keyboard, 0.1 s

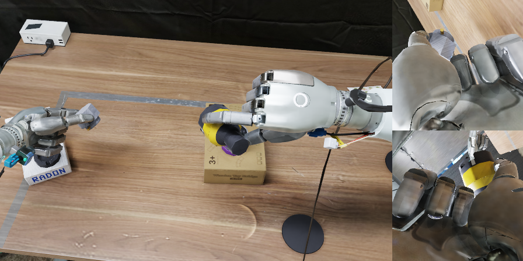R 46 499 387, -71 60 36, 65 76 2, 54, tips -47 -135 234, -45 -201 235, -13 -144 130, 6 -146 130, 25 -150 123. L -234 659 529, 89 37 27, -46 66 59, 48, tips -40 135 237, -40 193 237, -12 143 138, 9 144 134, 28 149 125. Camera 849, 0 80 60, 100 0 0

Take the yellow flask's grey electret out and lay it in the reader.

R> x42 L> a22 f10 w2 i2 q3 j6 x48
